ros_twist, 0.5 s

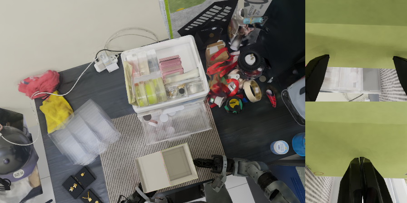R 165 -64 76, 36 93 -2, 0 2 100, 0. L 164 47 78, 54 -84 0, 0 0 -100, 82. Camera 196 25 1006, 22 -1 -97, -26 -96 -5

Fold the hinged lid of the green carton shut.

right_twist: {linear: {x: 0.002, y: -0.003, z: 0.025}, angular: {x: 0.00, y: -0.01, z: 0.00}}
right_gripper: {position: 0.000}
left_twist: {linear: {x: 0.001, y: 0.051, z: 0.014}, angular: {x: -0.01, y: 0.00, z: 0.00}}
left_gripper: {position: 0.000}
